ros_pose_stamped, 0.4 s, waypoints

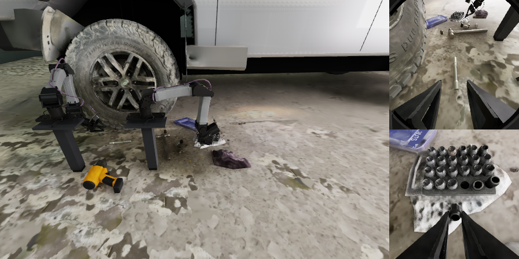R 203 -583 36, 64 -15 -75, -27 -96 -4, 21. L 256 153 140, 10 -85 -52, -99 -11 0, 45. Camera -878 -454 789, 86 -4 -51, -4 -100 0
right_pose: {position: {x: 0.2033, y: -0.5834, z: 0.0362}, orientation: {x: 0.926, y: -0.137, z: 0.350, w: 0.029}}
right_gripper: {position: 0.0207}
left_pose: {position: {x: 0.2557, y: 0.1533, z: 0.1395}, orientation: {x: 0.649, y: -0.580, z: 0.368, w: 0.327}}
left_gripper: {position: 0.0449}

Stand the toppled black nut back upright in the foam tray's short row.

right_pose: {position: {x: 0.2154, y: -0.6078, z: 0.0845}, orientation: {x: 0.958, y: -0.023, z: 0.284, w: 0.036}}
right_gripper: {position: 0.0000}
left_pose: {position: {x: 0.2557, y: 0.1533, z: 0.1395}, orientation: {x: 0.649, y: -0.580, z: 0.369, w: 0.326}}
left_gripper: {position: 0.0446}
